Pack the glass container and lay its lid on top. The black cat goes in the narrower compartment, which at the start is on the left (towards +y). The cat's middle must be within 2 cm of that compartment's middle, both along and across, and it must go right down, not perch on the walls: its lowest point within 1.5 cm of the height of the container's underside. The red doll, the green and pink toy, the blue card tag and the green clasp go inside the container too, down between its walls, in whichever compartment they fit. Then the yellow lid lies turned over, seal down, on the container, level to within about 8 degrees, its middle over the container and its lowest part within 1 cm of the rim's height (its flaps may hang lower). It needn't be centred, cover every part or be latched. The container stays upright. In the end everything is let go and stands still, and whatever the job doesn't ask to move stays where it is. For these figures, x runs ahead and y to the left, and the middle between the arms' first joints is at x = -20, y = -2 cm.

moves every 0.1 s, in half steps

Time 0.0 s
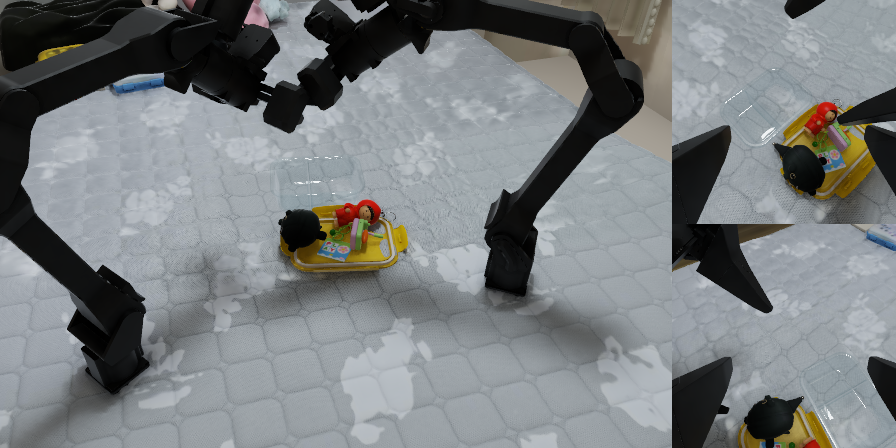C538 R491598456427562528535499594087 L483604448543567560580503440086

R500500500500500500465 L483480477
R500500500500500500466 L466458455
R516534497484522492481 L446490444497496501500
R530566494468544482500 L438538445494492504500
R541588492460560476500 L435576452490488505500
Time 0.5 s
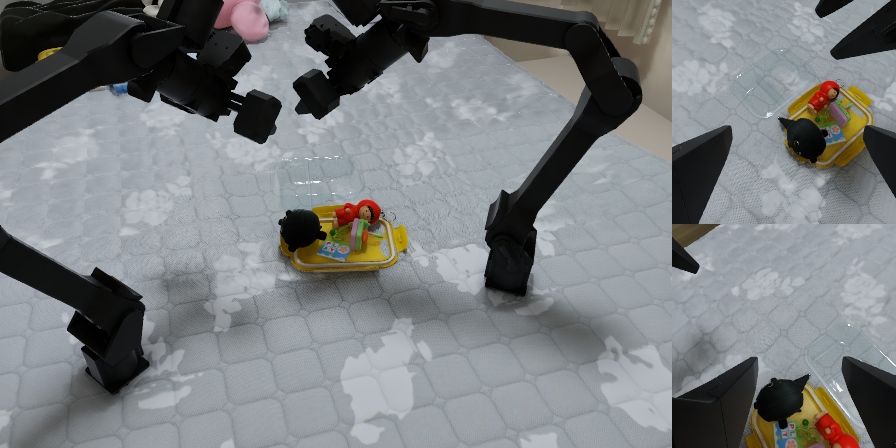C538 R494607455437572531552509585053 L472605438540570560582502443085

R546594492456564475500 L437582457490488505500
R546596492456566475500 L447574465492490504500
R546596492454566474500 L456562469494492504500
R545594487454564474500 L477532483
R545594487454566474500 L494508493
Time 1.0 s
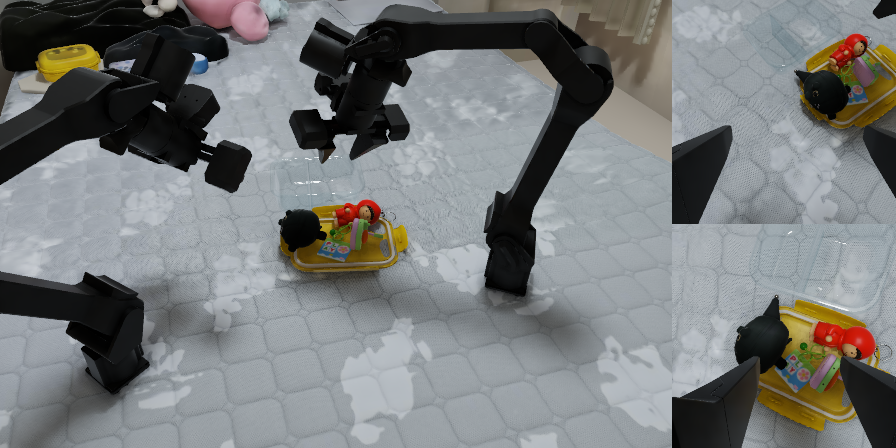C538 R506631452474594524592516537051 L461619431533574558586502449085

R544592486456564475500
R543590488458562476500
R536574490465550478500
R527558491472540483500
R513530494484522492500
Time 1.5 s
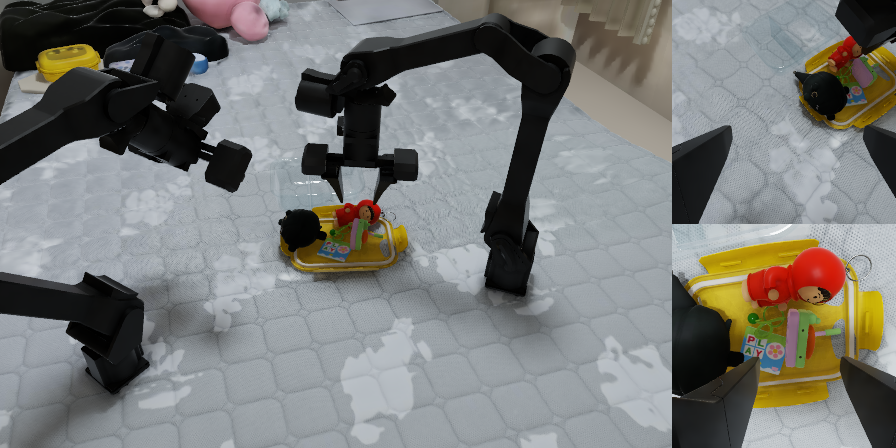C538 R515649449498600501599502490051 L462619430533574558586502449085

R505510498494508498500
hold
hold
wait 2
R499528497
R496556492500504500500
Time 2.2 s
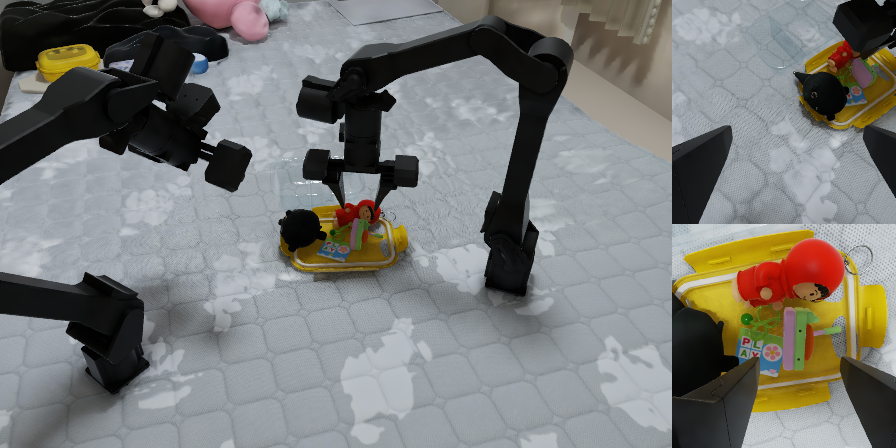C538 R515653449498600499599502488051 L462619430533574559586502449085

R498566495
R498558499
R499542502
R500530500
R500514500
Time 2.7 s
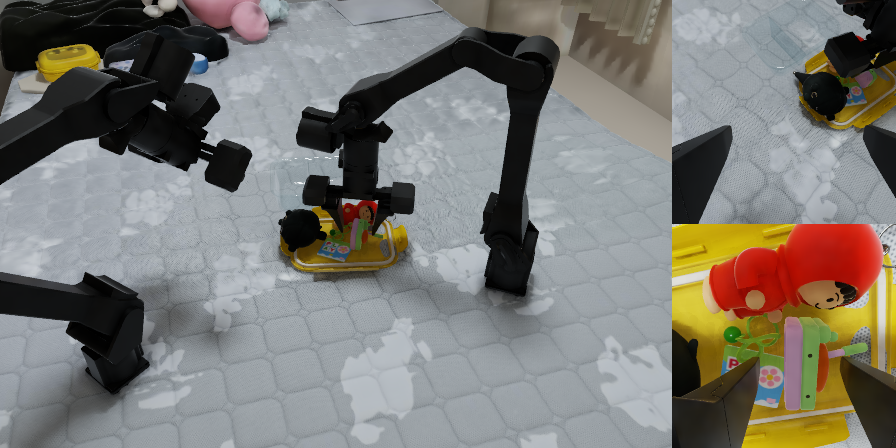C538 R515664448498600499599502486051 L462619430533574559586502449085

R500506500
hold
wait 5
R500500500500500500495
R499500502500500500495
R500500500500500500492
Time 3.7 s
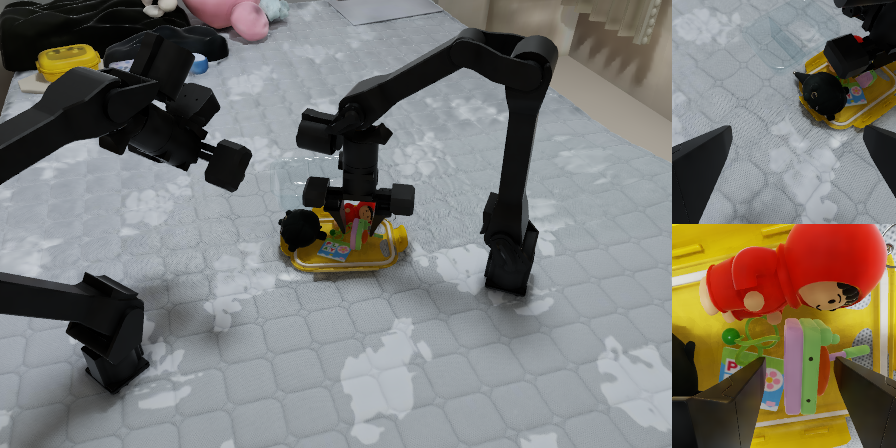C538 R515665448498600499599501486044 L462619430533574559586502449085

R500500500500500500492
R500500500500500500495
R500500500500500500492
R500500500500500500492
R500500500500500500492
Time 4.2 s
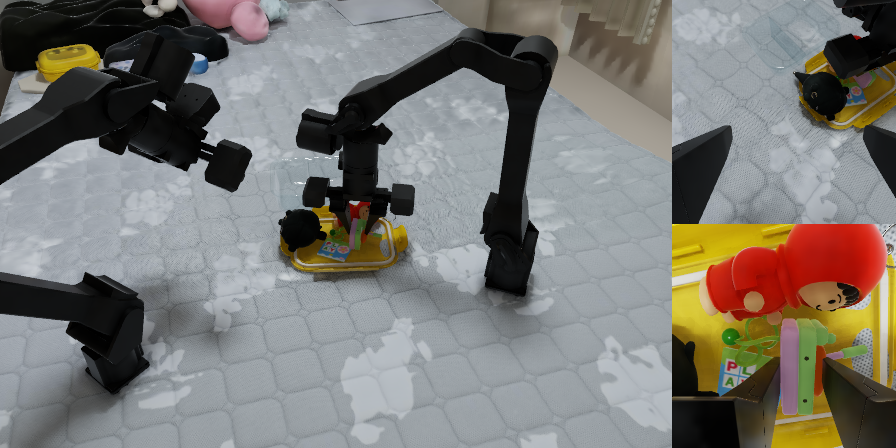C538 R515665448499600499599501486025 L462619430533574559586502449085

R500500500500500500492
R500500500500500500492
R500500500500500500492
R500500500500500500495
R500500500500500500495
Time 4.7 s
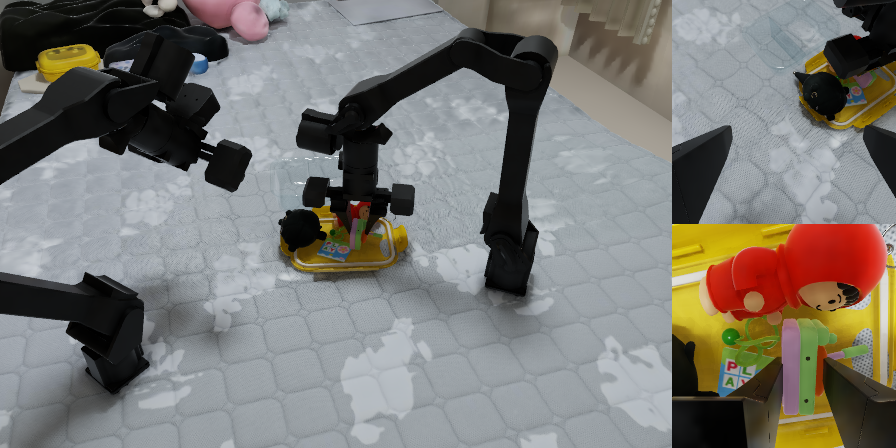C538 R515665448499600499599501486021 L462619430533574559586502449085

R500474500500500500506
R500448500
R498414506
R498396512
R479428556500490500500
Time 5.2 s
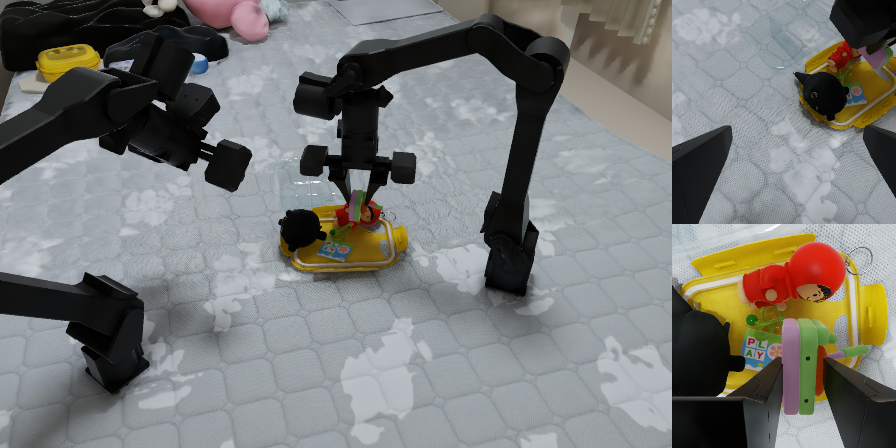C538 R514648451498600499599501487021 L462619430533574559586502449085

R462472595502482501500
R455500615502480501500
R455502615500480500500
R455504615501482498500
R455504614501482498500
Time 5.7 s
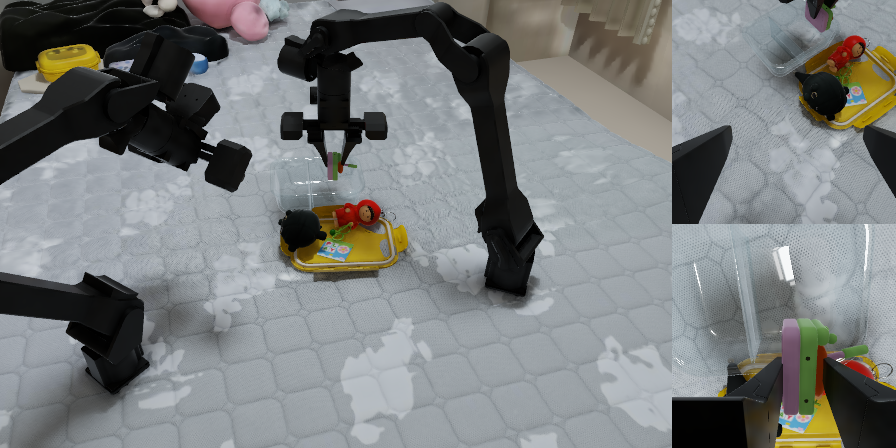C538 R502647479498600499600502503021 L462619430533574559586502449085

R463502593500484500500
R470502574500486500500
R485502539500492500500
R496500511
hold
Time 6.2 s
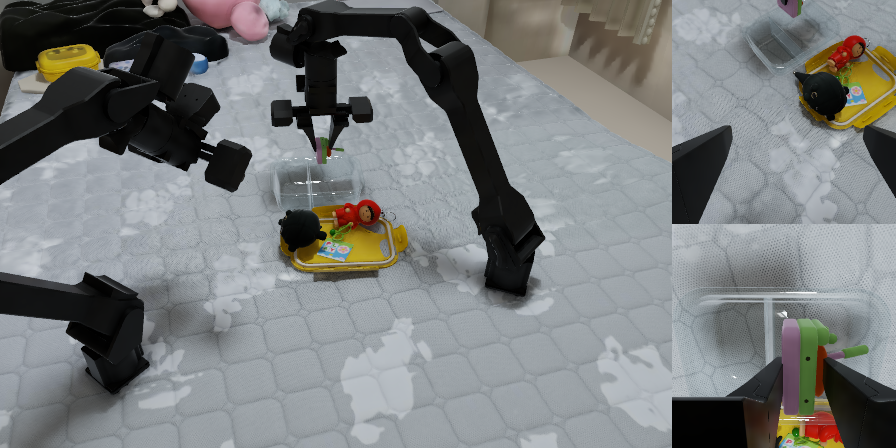C538 R498648491498600499599502511021 L462619430533574559586502449085

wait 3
R507516498500502500500
R515532495500504500500
R513552499
R504562501
R499554502
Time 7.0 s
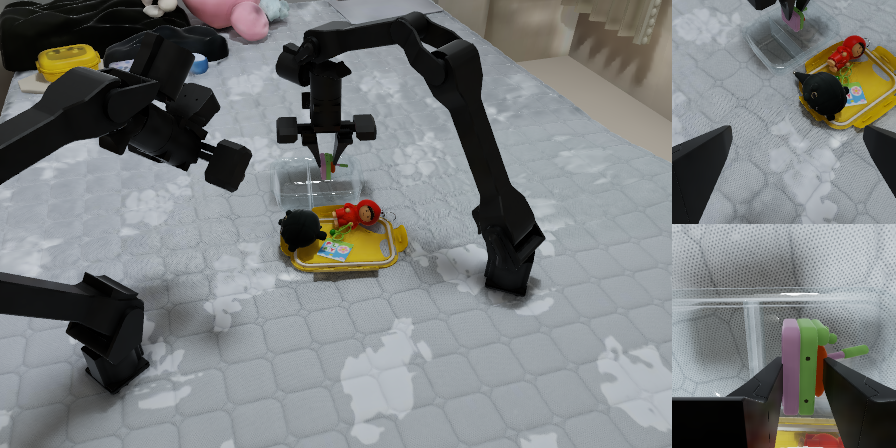C538 R500658491498600500600502509021 L462619430533574559586502449085

R500544500
R500532500
R500526500
R498514499
R500504500
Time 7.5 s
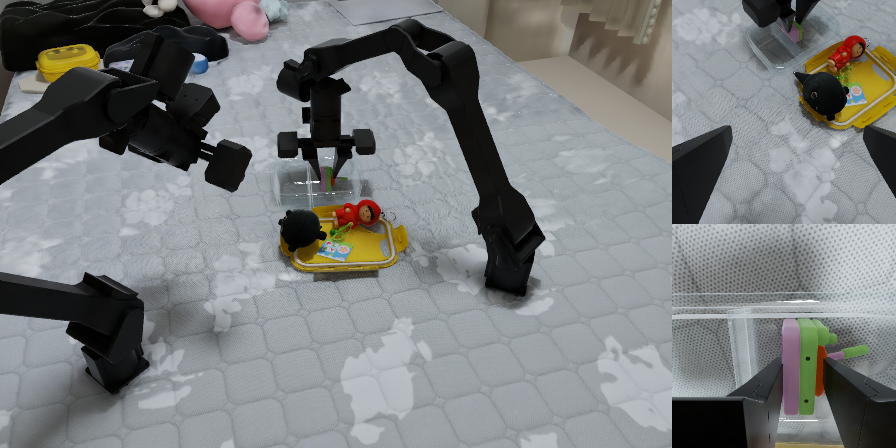C538 R500665491498600500600502509021 L462619430533574559586502449086

hold
hold
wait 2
R497500501500500500514
R500500500500500500505
hold
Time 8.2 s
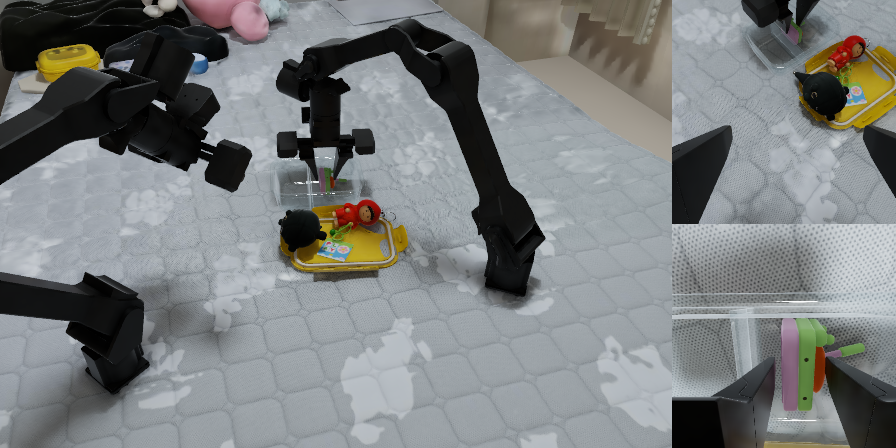C538 R499664491498600500600502509028 L462619430533574559586502449086

R501502498500500500495
hold
hold
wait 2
R500458500
R500418500
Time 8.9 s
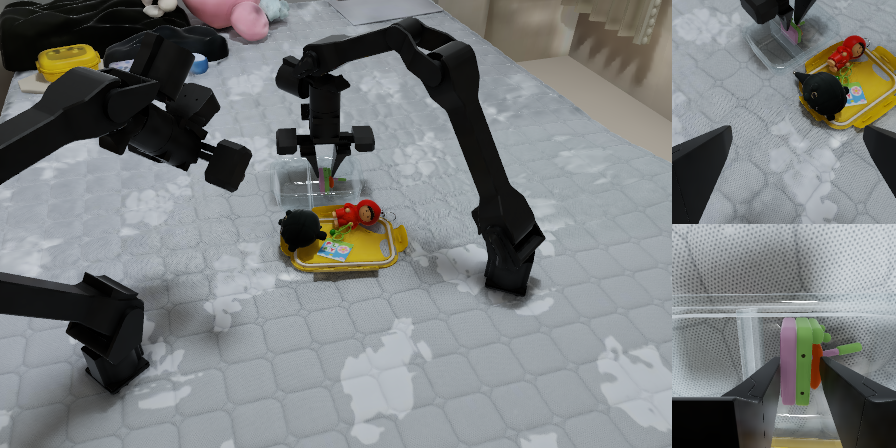C538 R499660491498600500600502509025 L462619430533574559586502449086

R509420465499496502500
R516448429499492502500
R522488397499488502500
R524508385499486504500
R525518381498486506500
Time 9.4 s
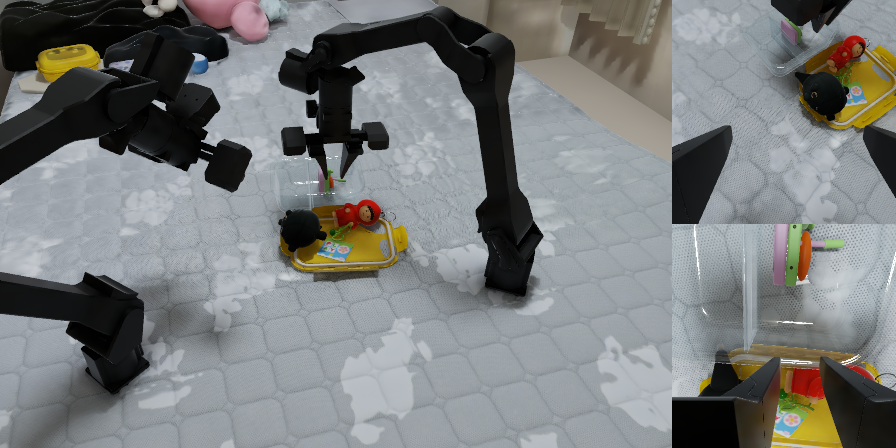C538 R504652470496600499598504518025 L462619430533574559586502449086

R525516383498486506500
R520512407500490504500
R514510428499492502500
R506504466
R502500490
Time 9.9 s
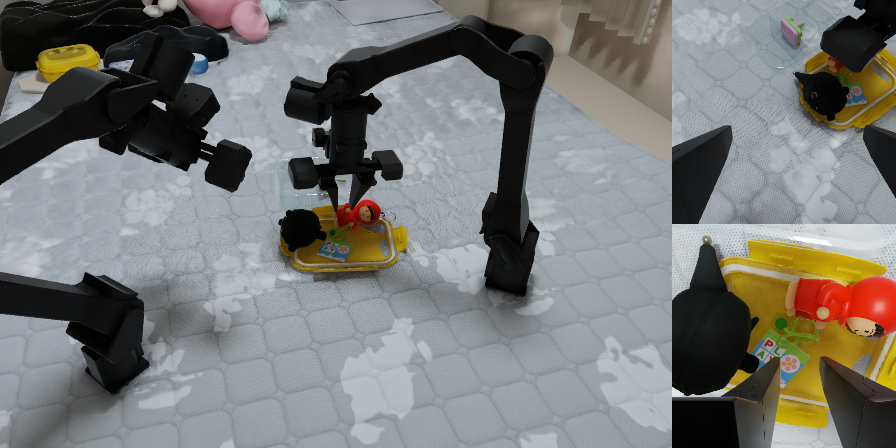C538 R508654452494600498597506525025 L462619430533574559586502449086

hold
hold
hold
hold
R496530499500502504520
R496558499500504504520
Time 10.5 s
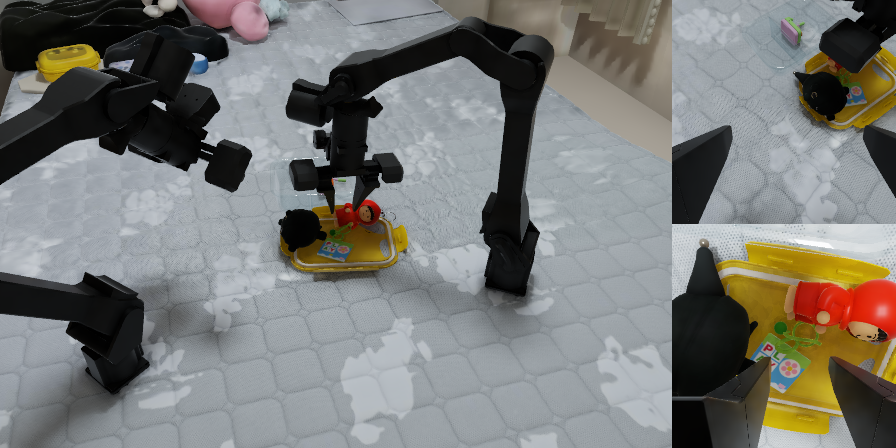C538 R508657452492600498597508524042 L462619430533574559586502449086

R496564499499504502508
R496556499
R496542499
R498532499
R498516499
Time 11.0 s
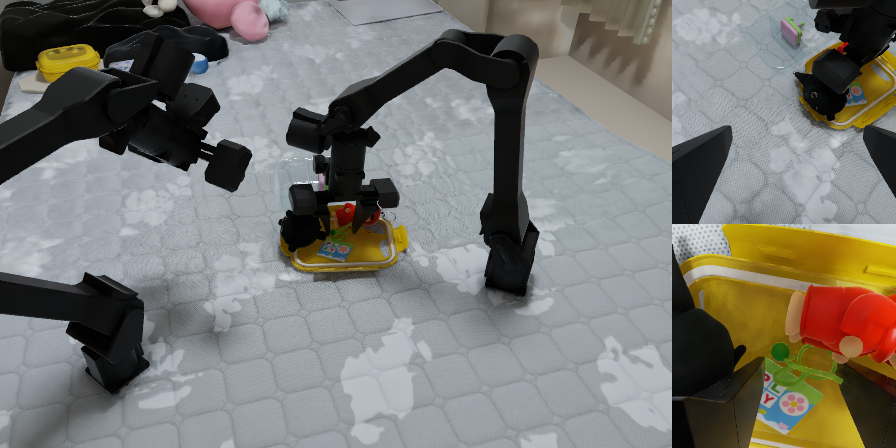C538 R507668452492600498597508523045 L462619430533574559586502449086

R501506498
hold
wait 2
R500500500500500500495
R502500501500500500495
R500500500500500500492
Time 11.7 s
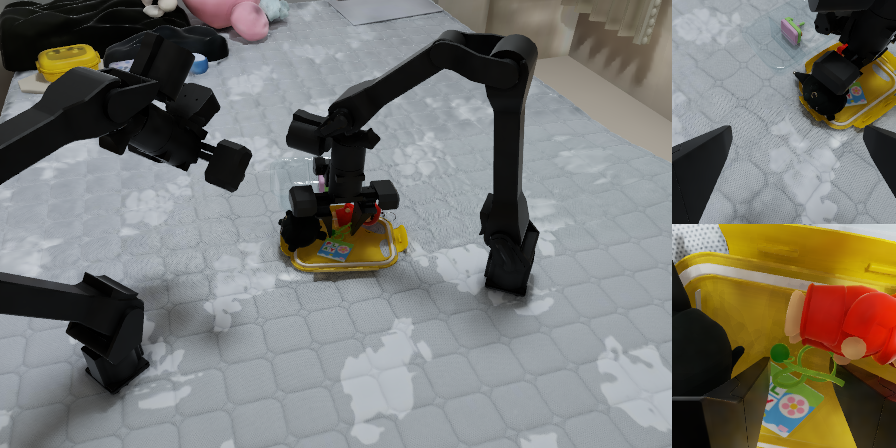C538 R507669452492600498597508523037 L462619430533574559586502449086

R500500500500500500492
R500500500500500500492
R500500500500500500492
R500500500500500500495
R500500500500500500492
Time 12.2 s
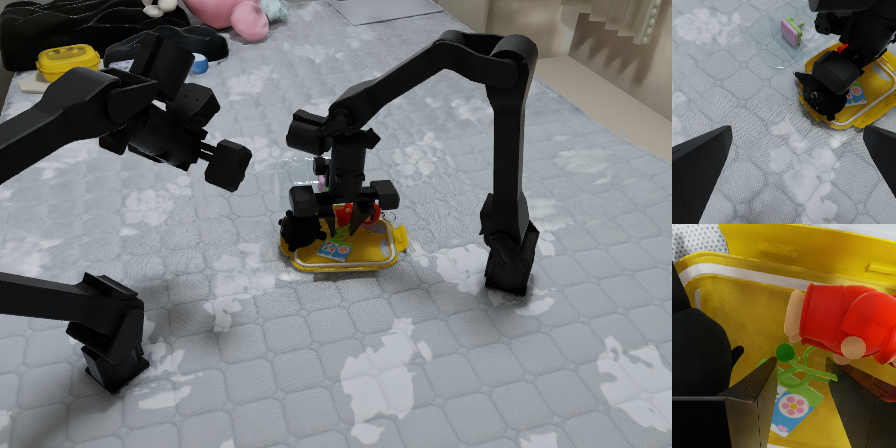C538 R507669452492600498597508523028 L462619430533574559586502449086

R500500500500500500495
R500500500500500500495
R500478500500500500506
R500456500
R499426502
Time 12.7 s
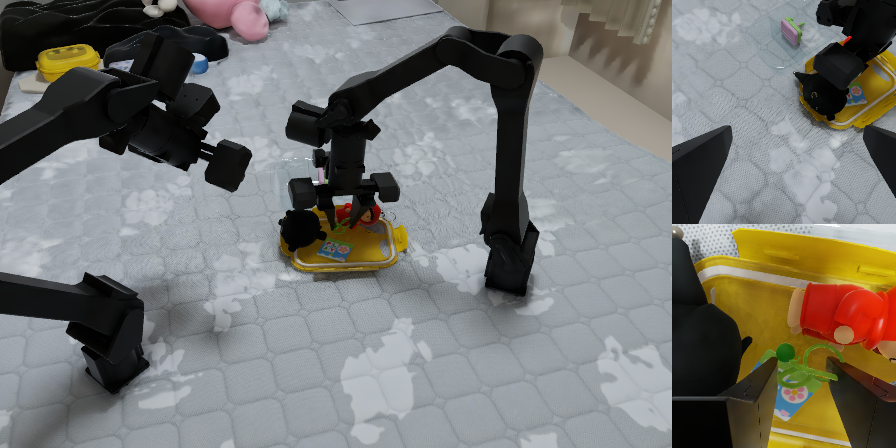C538 R507663452492600498597508523028 L462619430533574559586502449086

R499408502
R490428539499506508500
R479456578498512512500
R475486600499514515500
R473500601498514516500
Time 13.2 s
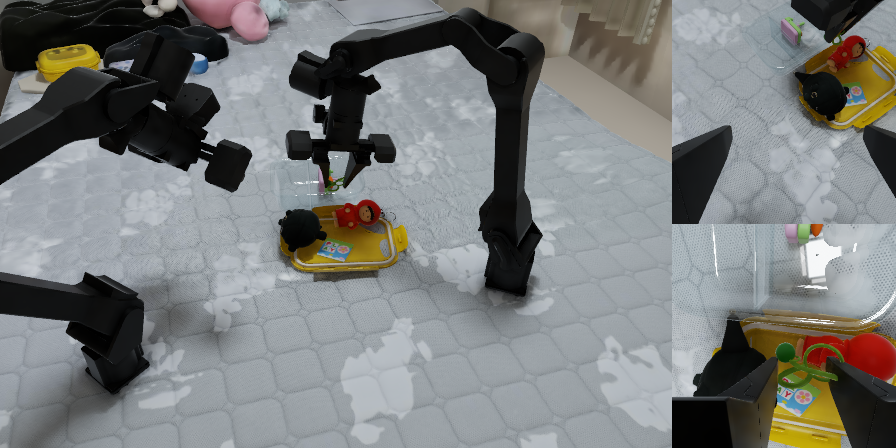C538 R503651467484599498598516515028 L462619430533574559586502449086

R479506584497512514500
R484504566498510510500
R490502533500504506500
R495500513
hold
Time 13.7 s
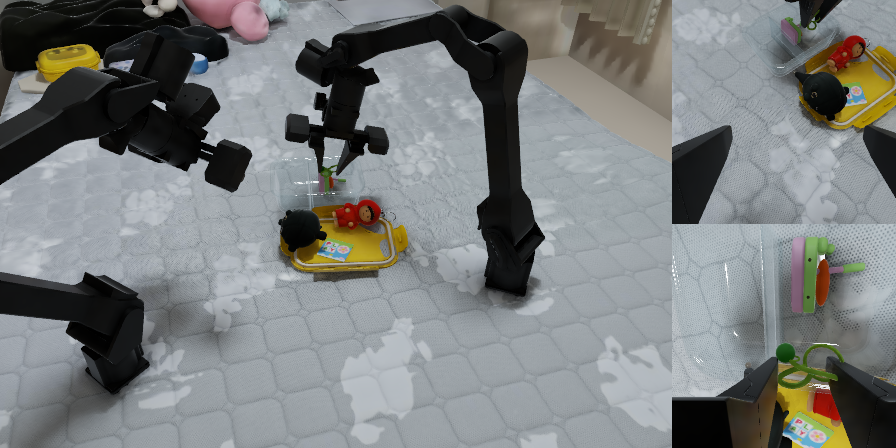C538 R501652478477597498597523509028 L462619430533574559586502449086

hold
hold
R500524500
R502550501
R502566501
R500566500
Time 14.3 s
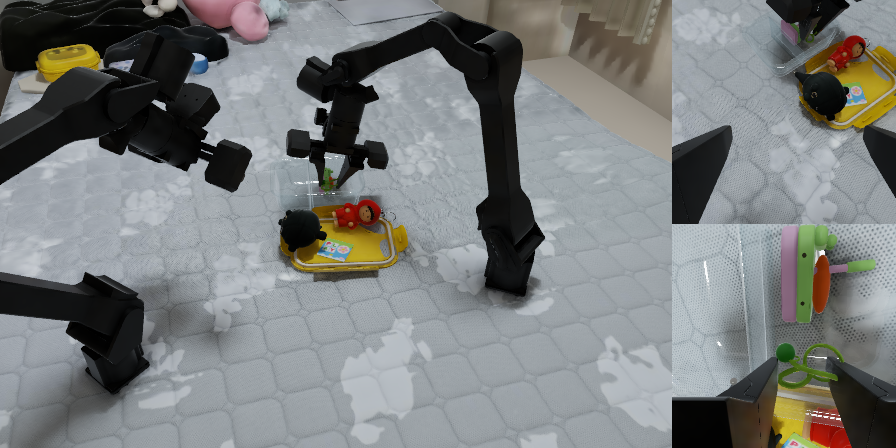C538 R501661478477597497597523509028 L462619430533574559586502449086

R498550499
R500536500
R500518500
R501506498
R500500500
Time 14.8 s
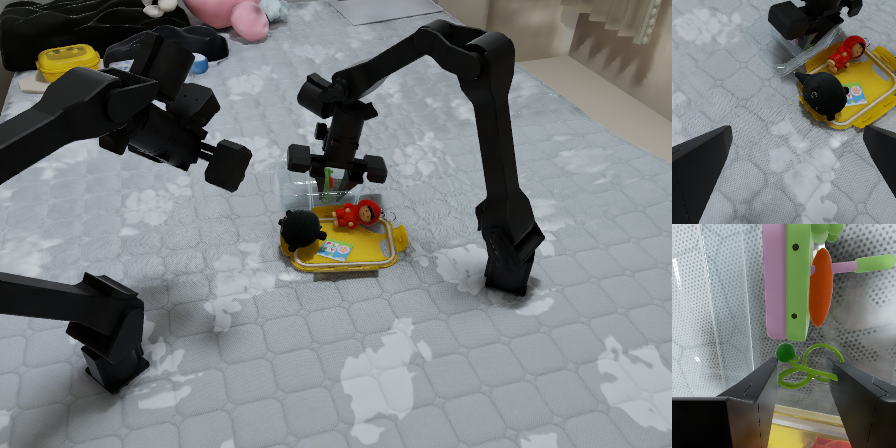C538 R501668478477597497597523509028 L462619430533574559586502449086

hold
R500500500500500500514
R500500500500500500506
hold
R500500500500500500495
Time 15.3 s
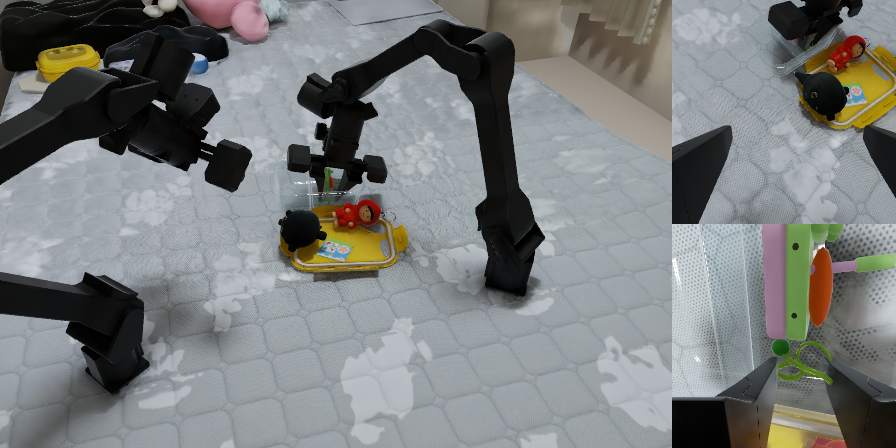C538 R501668478478597497597523509032 L462619430533574559586502449086

R500500500500500500505
hold
hold
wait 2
R501456498
R503412499
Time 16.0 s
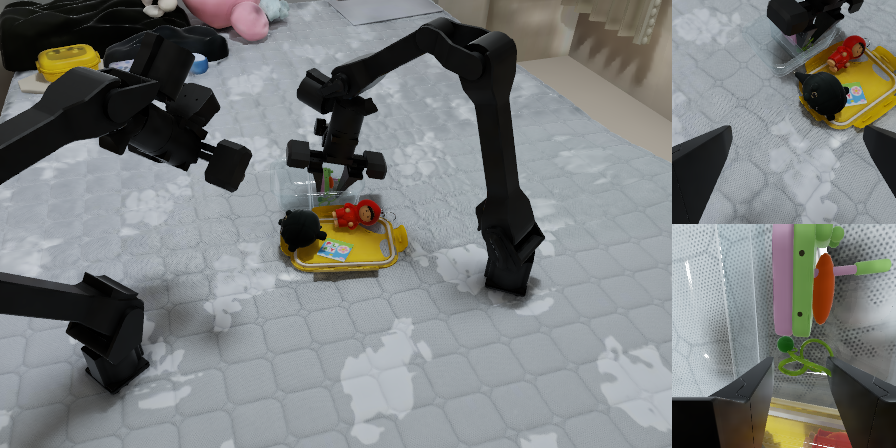C538 R501662478477597498597523509033 L462619430533574559586502449086

R514402490511482500500
R527420480520464499500
R544462469534438500500
R555492461543422499500
R559508456548414499500
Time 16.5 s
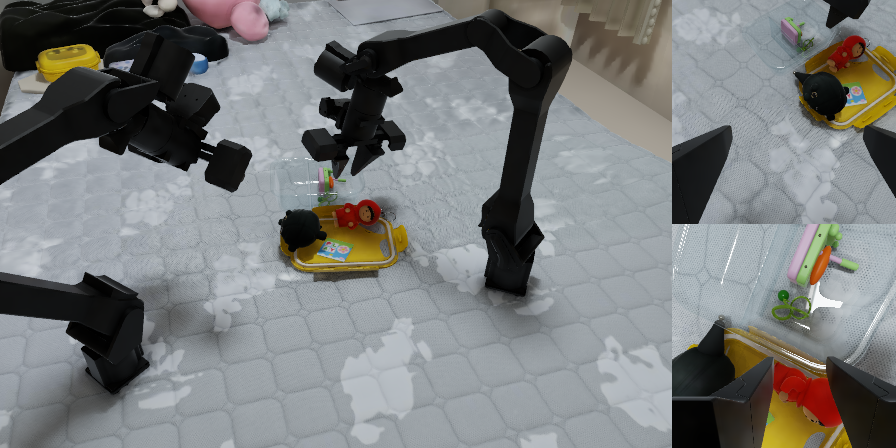C538 R510650471475596511581515556033 L462619430533574559586502449086

R557504457547414500500
R556504459547416500500
R557504457547416500500
R553504460545420500500
R551504461543422499500
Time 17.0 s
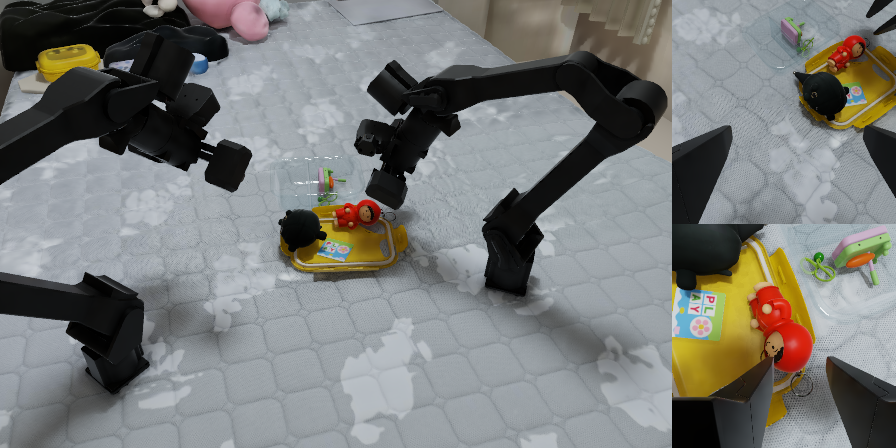C538 R524650460460588524522484596033 L462619430533574559586502449086

R530502477523456500500
R509500493508486501500
hold
hold
hold
hold
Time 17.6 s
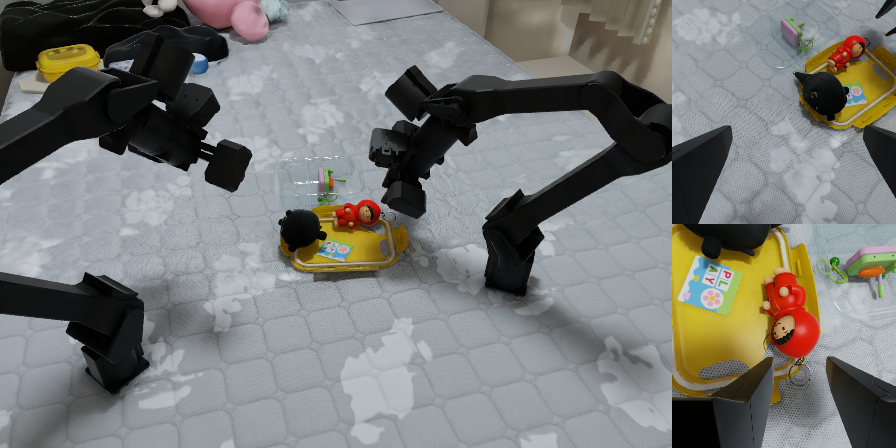C538 R526650458456587524509477597033 L462619430533574559586502449086

R486528508500502500521
R473554520500504500521
R471562521500502500509
R473554520
R478540513
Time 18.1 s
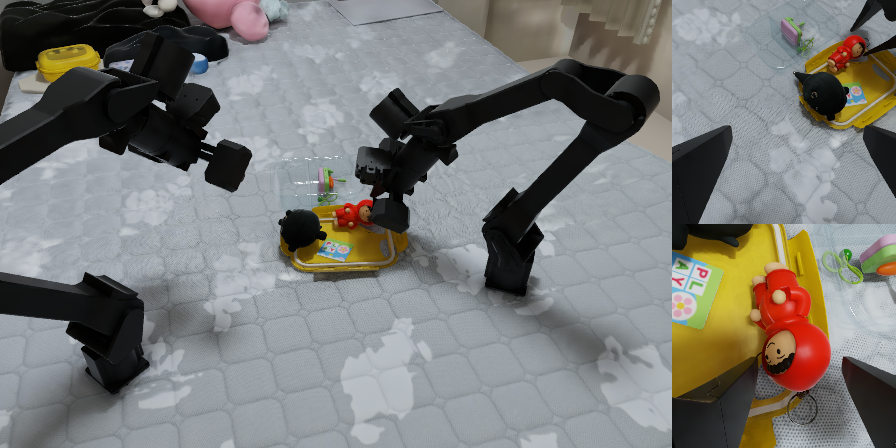C538 R520662463457586525510477597054 L462619430533574559586502449086

R484530509
R492514504
R499506502
hold
hold
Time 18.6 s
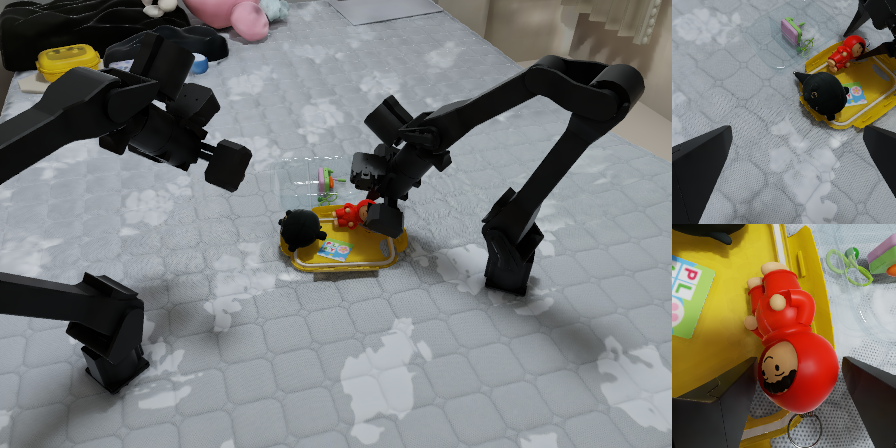C538 R519664463457586525510477597054 L462619430533574559586502449086

hold
hold
R500498500500500500495
R501500498500500500495
R500500500500500500492
R500500500500500500492
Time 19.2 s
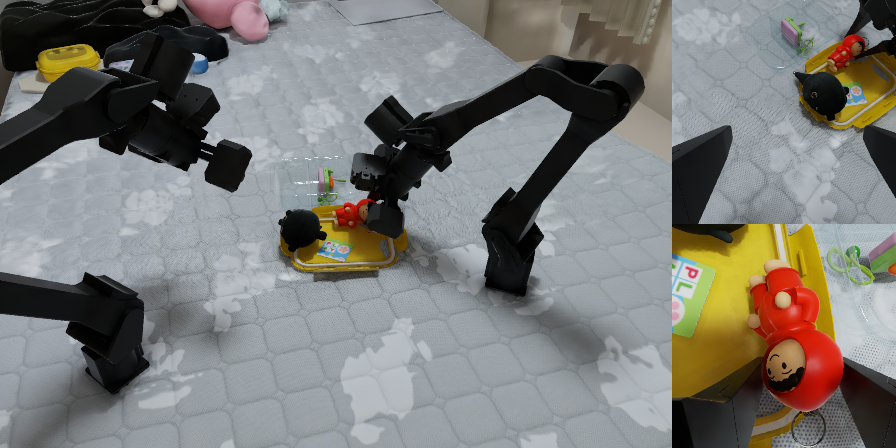C538 R519665463457587525510477597044 L462619430533574559586502449086

R498500499500500500492
R500500500500500500492
R500498500500500500495
R500500500500500500492
R499498502500500500495
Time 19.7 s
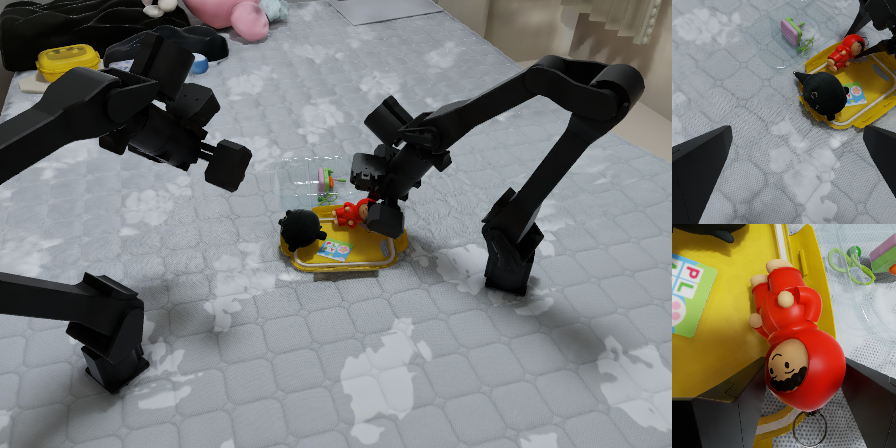C538 R519665463457587525510477597041 L462619430533574559586502449086

R500500500500500500495
R500472500500500500506
R501446498
R499408502
R499388504
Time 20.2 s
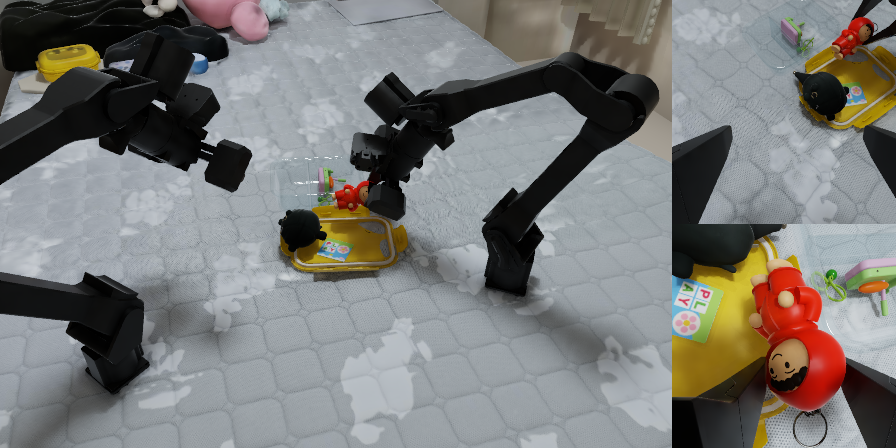C538 R519652463457587525510477597041 L462619430533574559586502449086

R493422514493538497500
R486466525488576493500
R482492532484594492500
R478496535484592492500
R477500534483592494500
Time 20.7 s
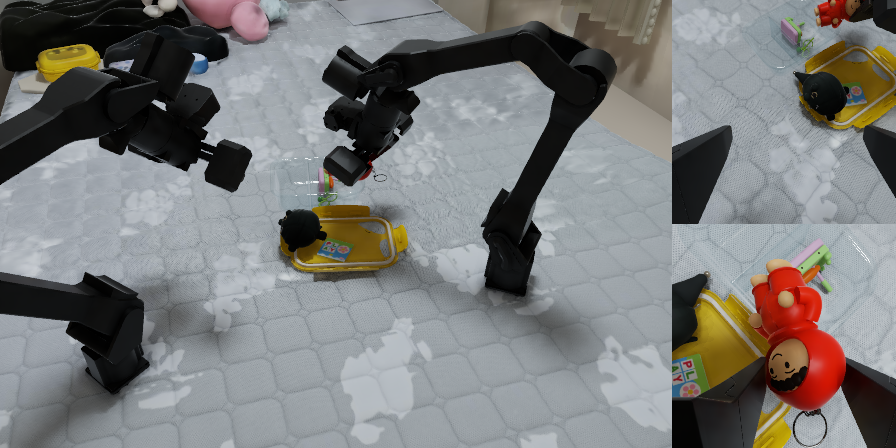C538 R515644470483592535566484573041 L462619430533574559586502449086

R479500533484592492500
R481502533482592491500
R480500531482592491500
R478500530484594492500
R478500530484594492500
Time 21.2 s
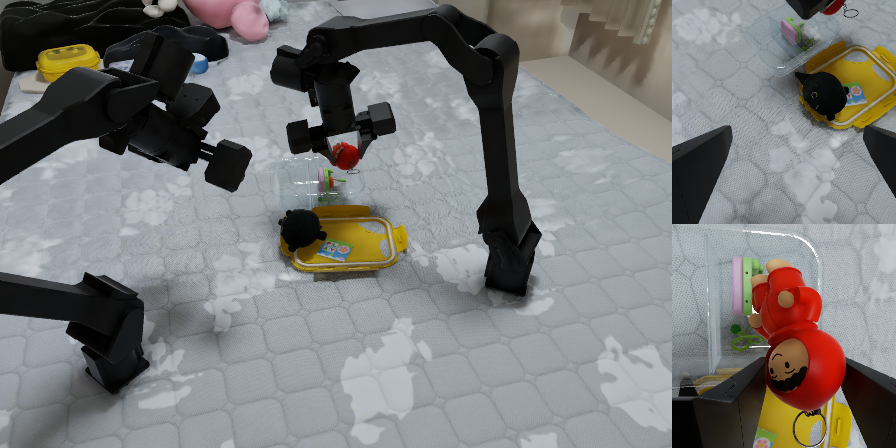C538 R509645478516596521598483504041 L462619430533574559586502449086

R487500518491556496500
R496500505496518499500
hold
hold
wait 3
R499518502
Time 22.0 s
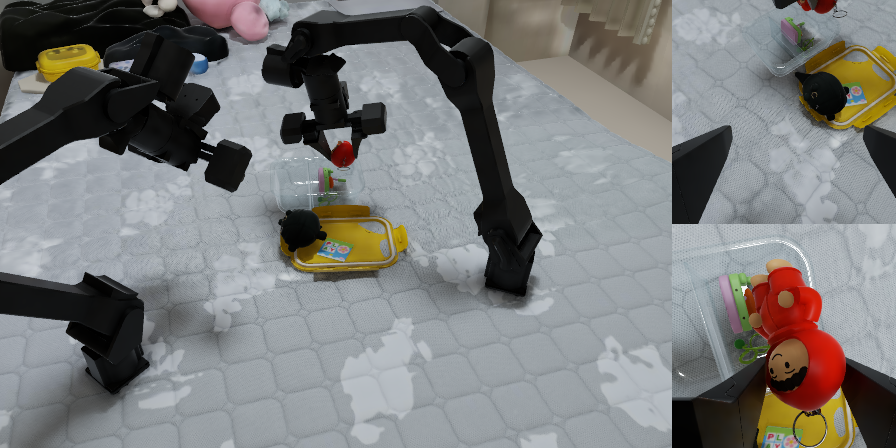C538 R508645480521597515597481488041 L462619430533574559586502449086

R499534502
R499552502
R500562500
R500554500
R500542500
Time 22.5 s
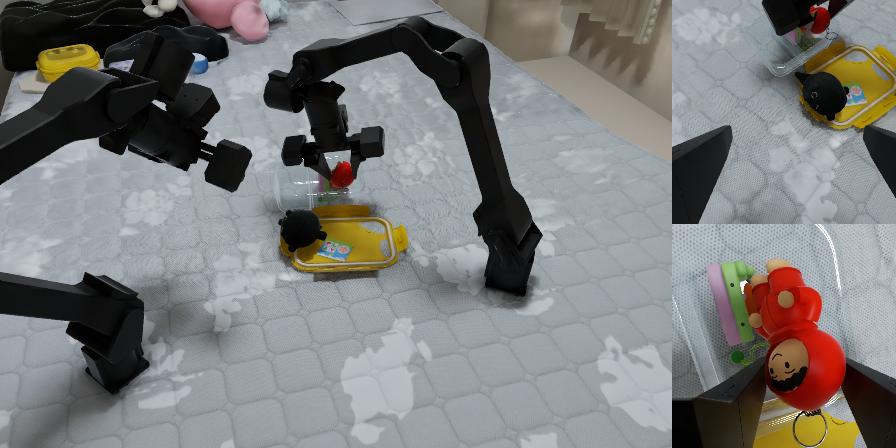C538 R508658480520597515598481488041 L462619430533574559586502449086

R500530500
R500524500
R500514500
R500504500
hold
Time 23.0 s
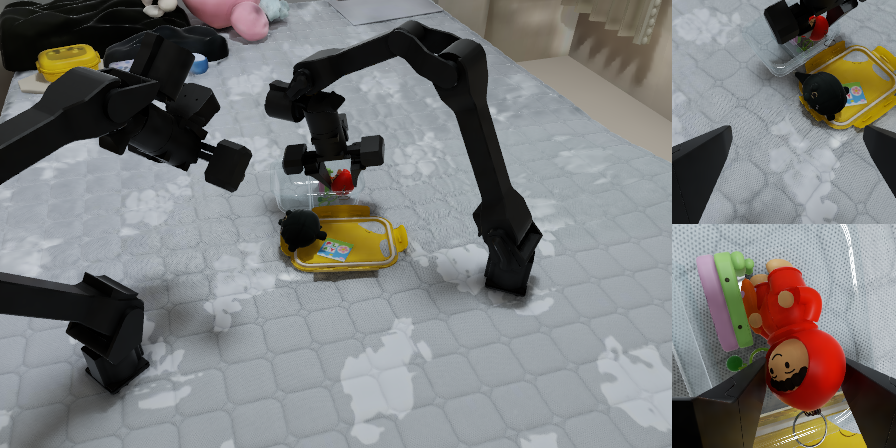C538 R508661480521597515597481488041 L462619430533574559586502449086

hold
R500502500500498500514 L500500500500500500476
R500502500500498500505 L499502502500500500476
L500500500500500500488
R501500498500500500495 L500500500500500500509
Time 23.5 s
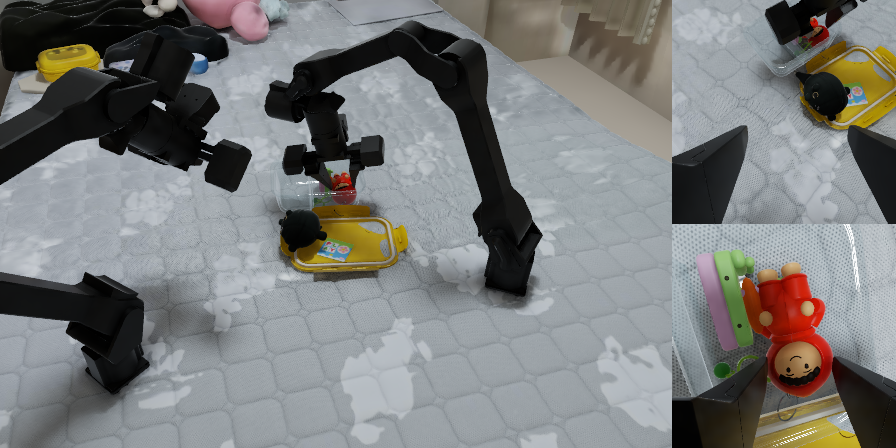C538 R508661480521597515598481489044 L461619430533574559586502449063

R501500498500500500505
hold
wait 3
R500454500
R500410500
R534406477496498509500
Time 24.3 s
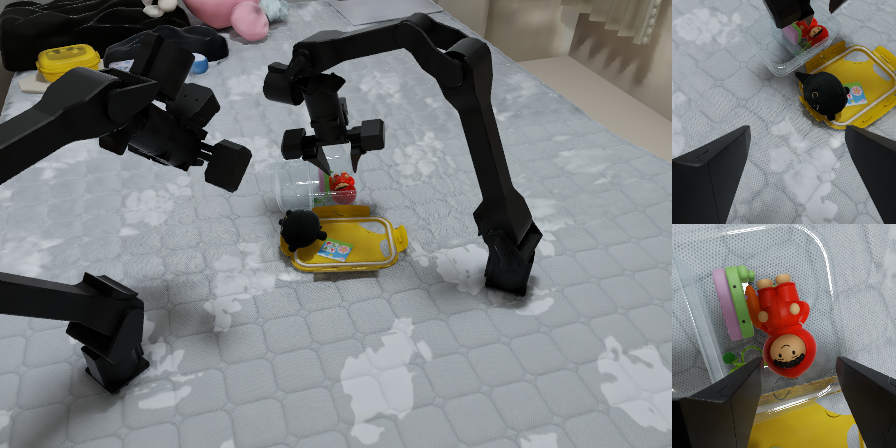C538 R509650479519597516598482489046 L461619430533574559586502449061

R566430454494494517500
R592460436491490524500 L531522509494526515500
R601474429489488528500 L561544519488554532500
R607484425489488528500 L581556522486572542500
R606482422489488528500 L585560523486574544500
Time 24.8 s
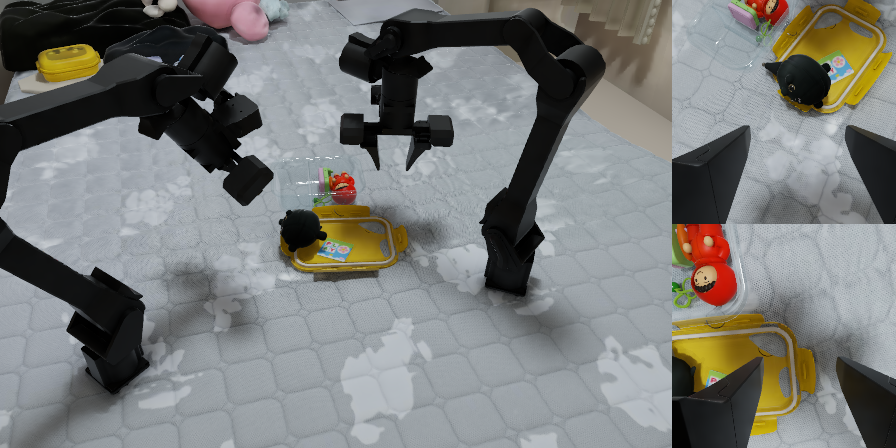C538 R533641463496600508600504498046 L473628434534585539560512421061

R605480424489488528500 L586558526486576544500
R605480424489488528500 L588562529485576546500
R594484433489490524500 L586560526485576546500
R582486441492492522500 L586560526485576546500
R545492466495494513500 L580562526485574546500
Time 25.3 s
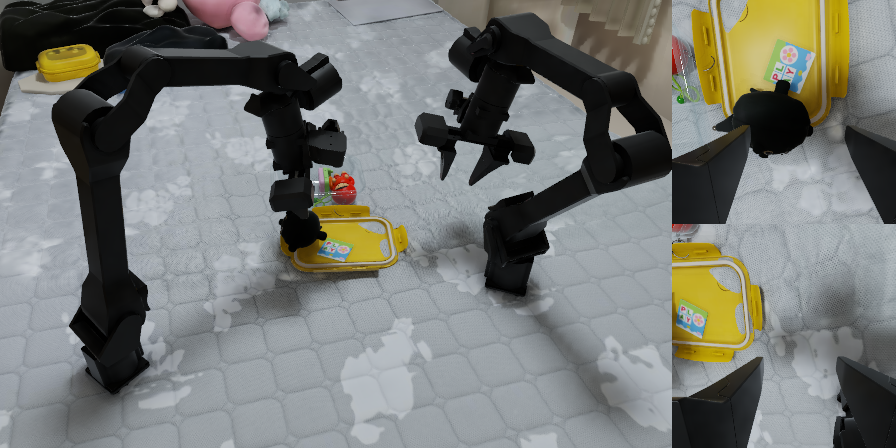C538 R556636447475597499597525505046 L494643440514599507492508401061

R513498488 L574566524485574546500
L551584517491548529500
L530602511498522512500
L512592507
L507572503
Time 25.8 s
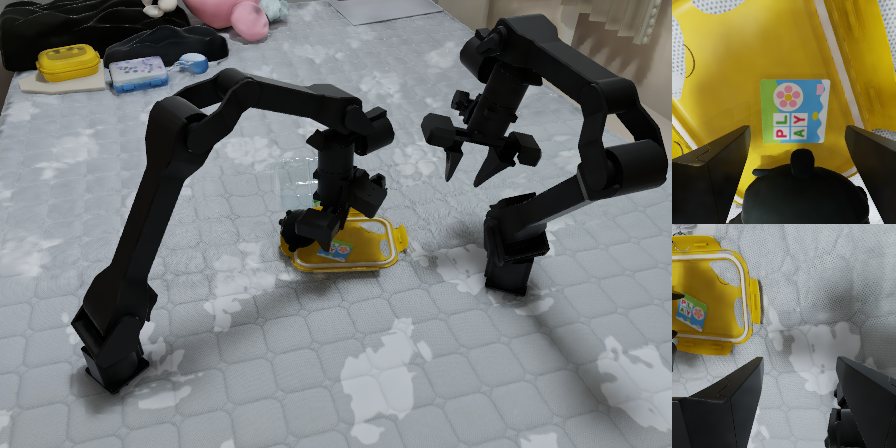C538 R557636447474596499596526505046 L503664442498600500463499407061

L502536501
L499512502
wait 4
L501502503
L504504506
L504504506500498500500
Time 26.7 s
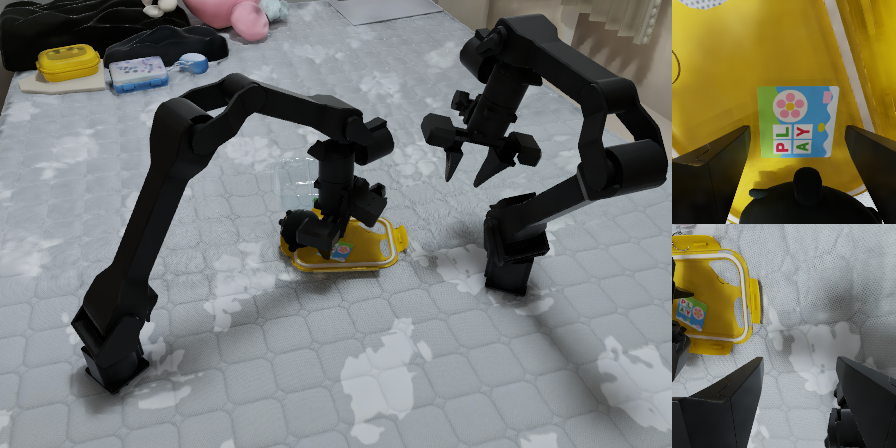C538 R557636447474596499596526505046 L503668443498600500463499407061

L503506503
L500510500
L500510500
L500508500
L500500500
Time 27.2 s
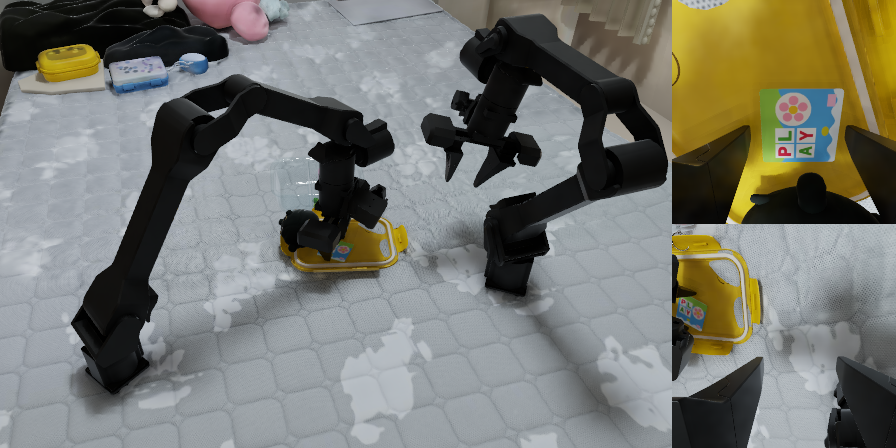C538 R557636447474596499596526505046 L504669443498600500463499407061

hold
hold
hold
L502504501
L500506500
L498504499
hold
hold
L500504500
L500504500
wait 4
L500506500
L500506500
L500504500
L498504499
L500504500
L500504500
L500504500
L500504500
L500504500
L500504500500500500495
L500504500500500500495
L500504500500500500495
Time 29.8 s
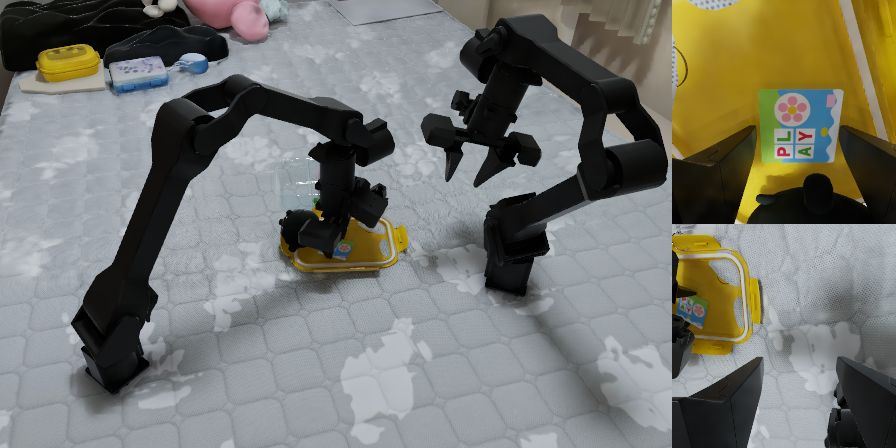C538 R557636447474596499596526505046 L504669444498600501463500407054

L499504497500500500495
L497504497499500502495
L498504495497500501495
L501504498498500499495
L500502500500500500495
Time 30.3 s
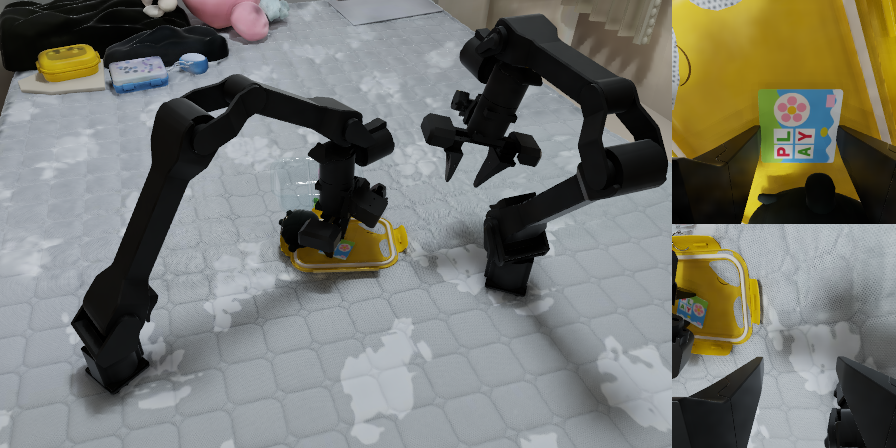C538 R557636447474596499596526505046 L504669444499600501464501407047

L499476497499500502495
L497450497499500502495
L498410499500500500495
L497384501501500498508
L481414546504486495500
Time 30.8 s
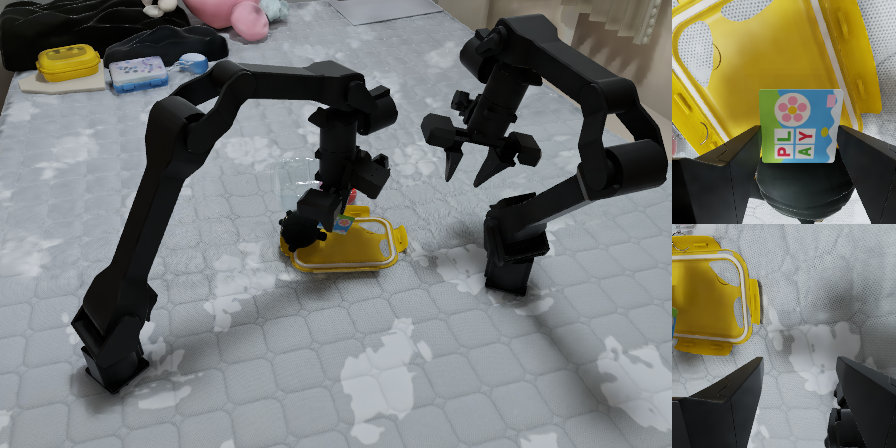C538 R557636447474596499596526505046 L503652444497600500465499406047

L458458585506472496500
L443494611507464494500
L443504613507464494500
L443508613507464494500
L445508614507464494500
